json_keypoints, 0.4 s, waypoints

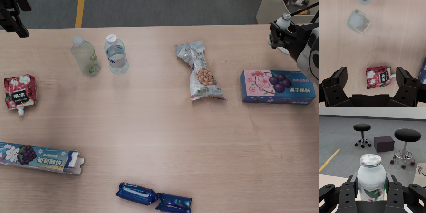R 650 -375 162, 92 14 -37, 16 -99 1, 35. L 585 295 298, 0 -1 -100, -100 -9 0, 70. Camera 141 -1 772, 41 -1 -91, -4 -100 -1
{"right": {"points": [539.8, -391.8, 205.9, 645.7, -347.2, 161.6, 654.5, -401.9, 162.4]}, "left": {"points": [584.9, 296.5, 417.9, 540.1, 291.5, 298.0, 629.6, 299.4, 297.9]}}

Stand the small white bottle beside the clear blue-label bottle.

{"right": {"points": [535.3, -231.9, 209.7, 623.3, -160.1, 164.8, 644.3, -200.2, 164.6]}, "left": {"points": [584.9, 296.4, 418.0, 540.2, 291.5, 298.0, 629.5, 299.3, 297.9]}}
